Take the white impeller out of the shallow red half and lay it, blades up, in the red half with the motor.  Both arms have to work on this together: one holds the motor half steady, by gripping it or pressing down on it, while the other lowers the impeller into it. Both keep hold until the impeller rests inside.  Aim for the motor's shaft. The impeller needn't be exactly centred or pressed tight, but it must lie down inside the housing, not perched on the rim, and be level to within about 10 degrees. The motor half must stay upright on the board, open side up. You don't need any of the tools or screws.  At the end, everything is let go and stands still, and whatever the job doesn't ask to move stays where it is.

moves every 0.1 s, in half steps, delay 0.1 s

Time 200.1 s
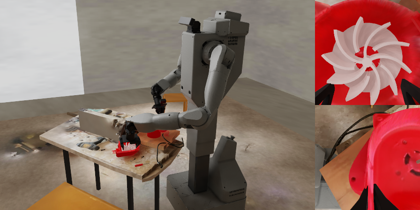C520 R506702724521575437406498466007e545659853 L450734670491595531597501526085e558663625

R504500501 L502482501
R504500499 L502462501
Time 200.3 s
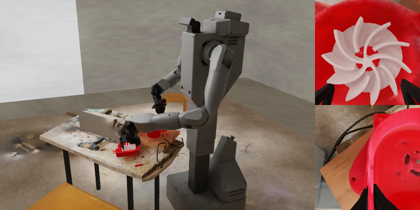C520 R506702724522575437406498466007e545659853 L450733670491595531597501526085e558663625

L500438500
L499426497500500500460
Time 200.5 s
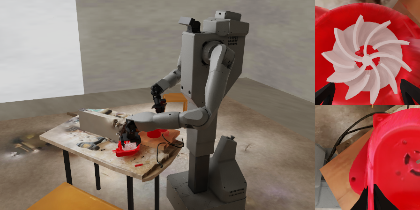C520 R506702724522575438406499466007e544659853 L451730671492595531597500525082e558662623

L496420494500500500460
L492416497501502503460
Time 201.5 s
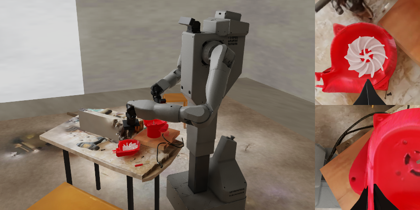C520 R506702724522575438406499466007e544659853 L452708671492595530597500523000e557656616

L500496500
L500496500
L493508495500516500540
L486520491500532500540
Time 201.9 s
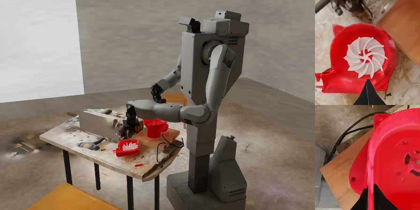C520 R506702724522575438406499466007e544659853 L452708672493595531598500521005e557655616

L479526486500536500540
L476524489500534500540
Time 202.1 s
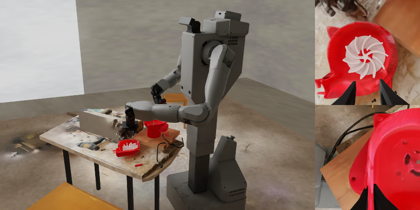C520 R506702724522575438406499466007e544659853 L451711670497595532600500508036e555654616

L477526492500536500540
L479528492499536502532
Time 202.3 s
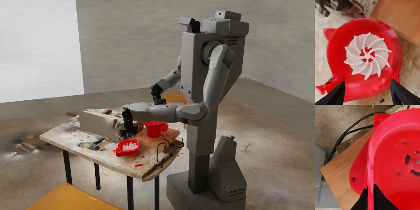C520 R506702724522575438406499466007e544659853 L450714669502595532600500495066e552653617

L485514495499520502516
L489512496500518500505
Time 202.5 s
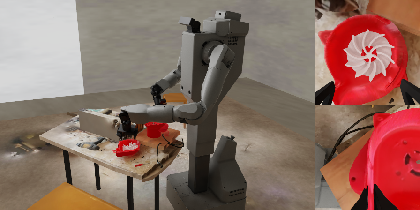C520 R506702724522575438406499466007e544659853 L448716668505595532599501484086e549653618

L492518497500522500500
L489518496500522500500
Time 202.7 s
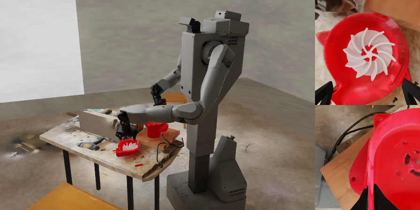C520 R506702724522575438406499466007e544659853 L448718668507595531597501477089e547652619

L492510499500512500500
L494508500500510500500
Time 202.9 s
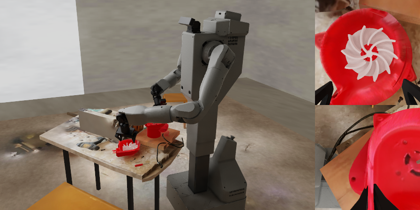C520 R506702724522575438406499466007e544659853 L447720668509595531596501471089e546652620

L496510501500514500500
L496514499498516499500
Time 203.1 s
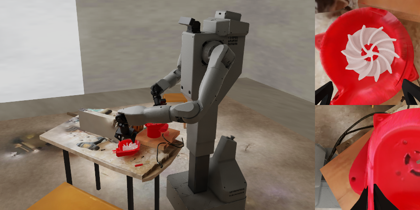C520 R506702724522575438406499466007e544659853 L447720667510594531594501467089e545652621

L494514500497516501500e482488502
L494510500499514502500e482488502
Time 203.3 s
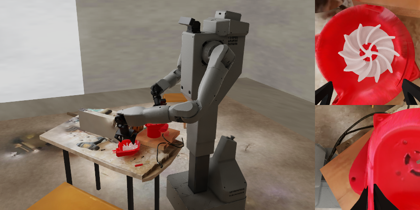C520 R506702724522575438406499466007e544659853 L447722667512595530592500461089e543651621

L492500499500506500500
L492496499
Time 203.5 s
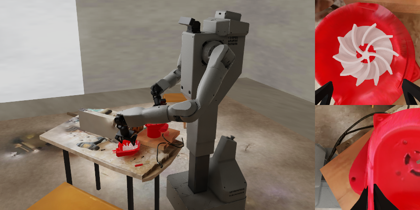C520 R506702724522575438406499466007e544659853 L447724667514595529590500457089e542651621

L493496502
L497496503
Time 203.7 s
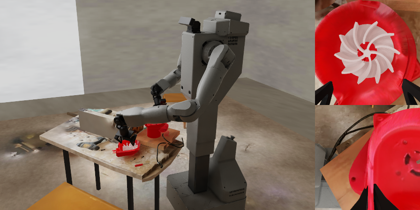C520 R506702724522575438406499466007e544659853 L447724667514595529590500457089e542650622

L497498503
L497498503
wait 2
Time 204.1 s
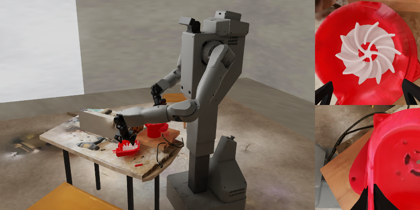C520 R506702724522575438406499466007e544659853 L446724667514595529590500457089e541650622

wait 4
L503516499
L505530498
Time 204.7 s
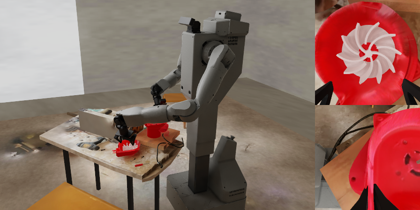C520 R506702724522575438406499466007e544659853 L446724667514595529590500457089e541650622

L506528500
L506524502
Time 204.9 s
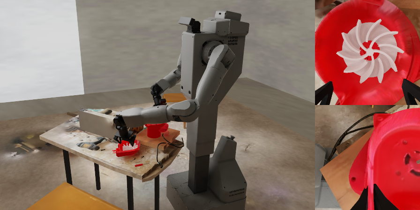C520 R506702724522575438406499466007e544659853 L445725667513595529591500458089e541651622

L507528505
L505530504
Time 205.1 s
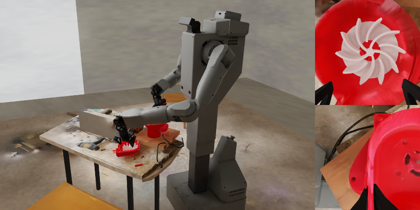C520 R506702724522575438406499466007e544659853 L445727667513595529591501458089e541651623

L505522504
L506516506
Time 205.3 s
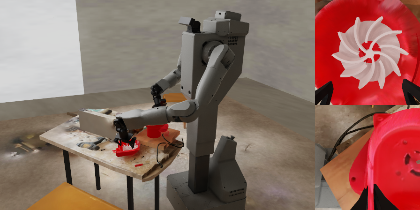C520 R506702724522575438406499466007e544659853 L446729667513595529591500458089e541652624

L506516506
L506516506
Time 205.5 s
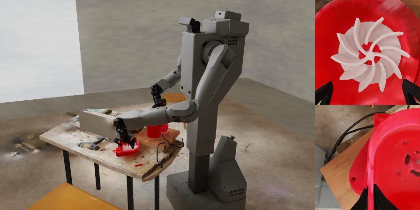C520 R506702724522575438406499466007e544659853 L446730668513595529591500458089e541652624

L509514510
L510510514
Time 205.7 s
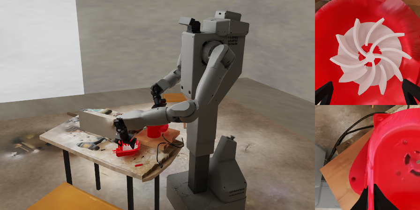C520 R506702724522575438406499466007e544659853 L446731668513595529591500458089e541652624

L507508511
L504506506
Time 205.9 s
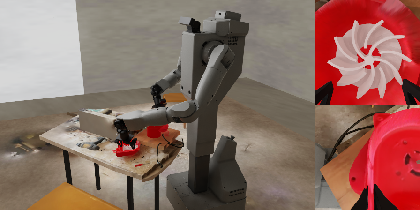C520 R506702724522575438406499466007e544659853 L447731669513595529591500458089e541653625

L503506503
L503506503
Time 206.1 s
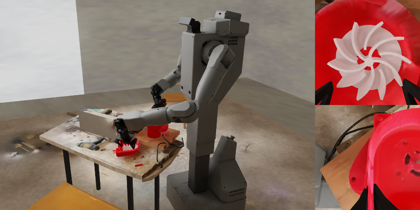C520 R506702724522575438406499466007e544659853 L447731669513595529591500458089e541653625

L503506503
L503506503
L504504501
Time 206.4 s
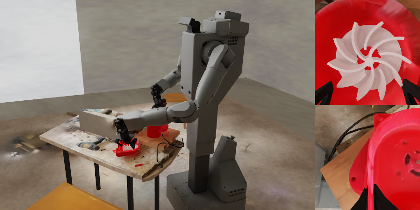C520 R506702724522575438406499466007e544659853 L447731669513595529591500458089e541653625

L504504501
L504504501
L503504499
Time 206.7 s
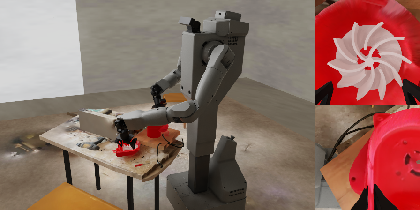C520 R506702724522575438406499466007e544659853 L447731669513595529591500458089e541653625

L502504501
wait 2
L503500497
L505498493
L505498491
L507502488
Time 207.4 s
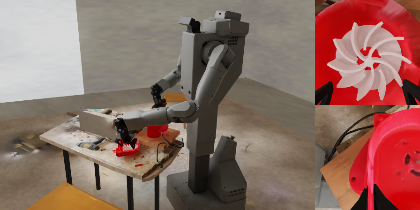C520 R506702724522575438406499466007e544659853 L447731669513595529590501457089e542653625

L504506489
L503510492
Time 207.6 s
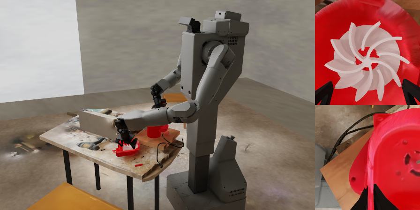C520 R506702724522575438406499466007e544659853 L448732669513595529590501457089e542653624

L500506494
L501502492
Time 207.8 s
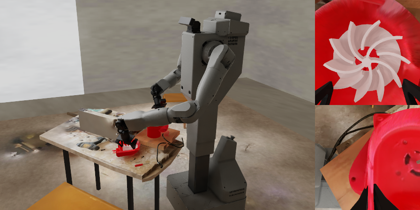C520 R506702724522575438406499466007e544659853 L448733669512595529591501458089e542653624

L500496494
L498494495
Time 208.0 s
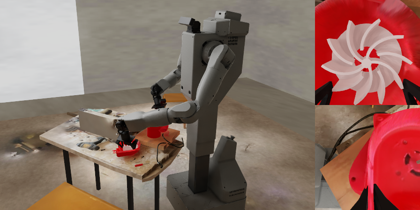C520 R506702724522575438406499466007e544659853 L448733669512595529591501458089e542653624

L498494495
L498496495
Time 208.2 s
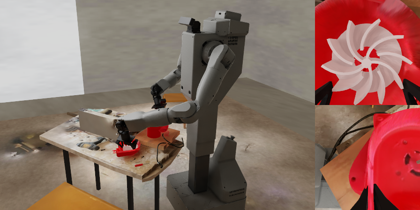C520 R506702724522575438406499466007e544659853 L448733669513595529591501458089e542653624

L497496497
L497496497
